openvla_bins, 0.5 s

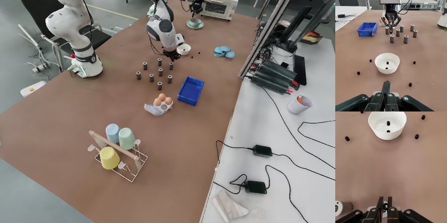R 39 -387 1110, 15 13 98, 91 36 -19, 11. L 219 -829 1297, -35 94 -7, -93 -33 17, 0. Camera 769, 6 -58 -82

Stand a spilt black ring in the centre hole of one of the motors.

128 131 133 128 128 128 0 128 128 128 128 128 128 1
